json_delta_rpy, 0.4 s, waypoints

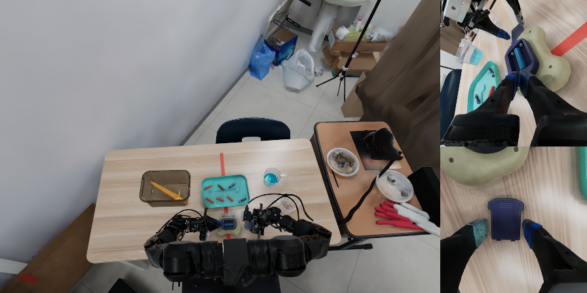R 205 -119 22, 7 36 -93, 98 -20 0, 42. L 205 31 54, 8 -94 -34, -64 21 -74, 0. Camera -109 45 1244, 53 -2 -85, -4 -100 0

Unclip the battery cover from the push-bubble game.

{"right": {"position": {"x": -2.5, "y": 1.9, "z": -8.6}, "rotation": {"roll": 0.0, "pitch": 0.4, "yaw": 0.0}, "grip": 0.58}, "left": {"position": {"x": -5.3, "y": 5.4, "z": -9.5}, "rotation": {"roll": 2.2, "pitch": 1.1, "yaw": 0.0}}}
